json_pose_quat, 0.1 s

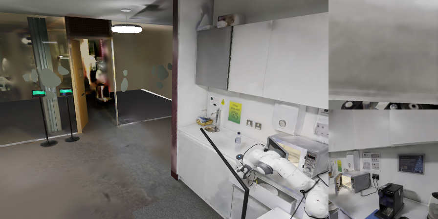R 691 -251 -139, 10 -51 -86, 98 20 0, 24. Camera -409 1308 1060, 84 -47 -27, -49 -87 0
{"arm": {"position": [0.691, -0.251, -0.139], "rotation": [0.208, 0.611, 0.745, -0.171], "gripper": 0.024}}

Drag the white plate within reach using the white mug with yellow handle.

{"arm": {"position": [0.690, -0.248, -0.143], "rotation": [0.200, 0.617, 0.744, -0.161], "gripper": 0.023}}
